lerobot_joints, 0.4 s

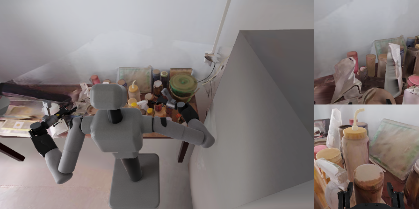R joints -36 70 14 -114 56 -3 35, 391 -192 167, 55 79 -25, 82 -57 -1, 69. L joints 50 18 -69 -122 -41 21 -66, 262 421 227, 89 -38 -26, -39 -92 2, 70. Camera -480 -213 1179, 62 0 -78, 0 -100 0
{"right_j1.pos": -36.5, "right_j2.pos": 69.5, "right_j3.pos": 13.7, "right_j4.pos": -114.0, "right_j5.pos": 56.0, "right_j6.pos": -3.1, "right_j7.pos": 34.6, "right_grip.pos": 98, "left_j1.pos": 50.1, "left_j2.pos": 17.6, "left_j3.pos": -69.0, "left_j4.pos": -121.9, "left_j5.pos": -41.1, "left_j6.pos": 21.0, "left_j7.pos": -66.1, "left_grip.pos": 100}

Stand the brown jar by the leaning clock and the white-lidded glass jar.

{"right_j1.pos": -24.5, "right_j2.pos": 71.0, "right_j3.pos": 0.8, "right_j4.pos": -113.6, "right_j5.pos": 56.0, "right_j6.pos": -2.7, "right_j7.pos": 30.6, "right_grip.pos": 100, "left_j1.pos": 50.1, "left_j2.pos": 17.6, "left_j3.pos": -69.0, "left_j4.pos": -121.9, "left_j5.pos": -41.1, "left_j6.pos": 21.0, "left_j7.pos": -66.1, "left_grip.pos": 100}
